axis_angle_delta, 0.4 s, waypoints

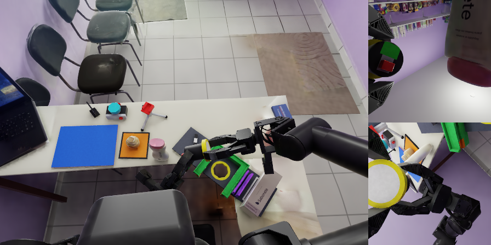R 330 -155 206, -6 93 -36, -71 21 67, 76. L 330 -111 192, 67 -55 50, -39 31 87, 71. Camera 81 -72 919, 45 -2 -89, -4 -100 0

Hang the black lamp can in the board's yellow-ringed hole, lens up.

right position: 0.0 0.0 0.0; gripper: 3.5
left position: -0.2 2.1 -1.0; rotation: 0.88 0.47 0.07 0.5; gripper: 7.2
